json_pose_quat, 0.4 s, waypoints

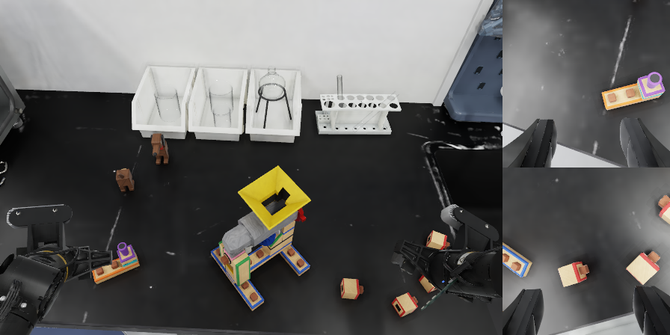R 284 -249 177, 43 18 -88, -30 -89 -33, 56. L 260 355 203, 53 34 -78, 29 -93 -21, 41. Camera -1 24 766, 65 3 -76, 5 -100 0
{"right": {"position": [0.284, -0.249, 0.177], "rotation": [0.134, -0.952, 0.187, -0.201], "gripper": 0.056}, "left": {"position": [0.260, 0.355, 0.203], "rotation": [0.149, -0.937, -0.107, -0.299], "gripper": 0.041}}

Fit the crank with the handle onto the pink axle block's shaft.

{"right": {"rotation": [0.135, -0.952, 0.187, -0.201]}, "left": {"position": [0.242, 0.394, 0.190], "rotation": [0.121, -0.926, -0.244, -0.262], "gripper": 0.042}}
